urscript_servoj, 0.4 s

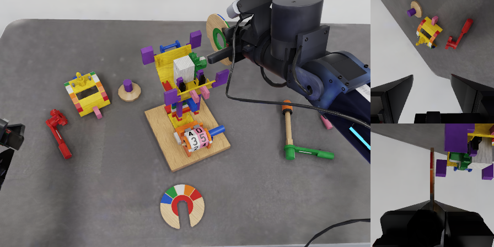R joints 26 88 85 -20 -1 -5, 436 -90 329, 81 42 -41, -48 88 -6, 5. L joints 9 36 45 -43 7 -53, 244 309 227, 81 -1 -59, -49 53 -69, 57. Camera 8 -2 700, 51 -2 -86, 0 -100 2
servoj([0.4493, 1.5368, 1.4884, -0.3450, -0.0168, -0.0853]) # right
rq_move(241) # right
servoj([0.1515, 0.6273, 0.7857, -0.7438, 0.1291, -0.9285]) # left
rq_move(87) # left

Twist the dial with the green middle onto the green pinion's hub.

servoj([0.4572, 1.5863, 1.4769, -0.3570, 0.0126, -0.0307]) # right
rq_move(255) # right
rq_move(86) # left
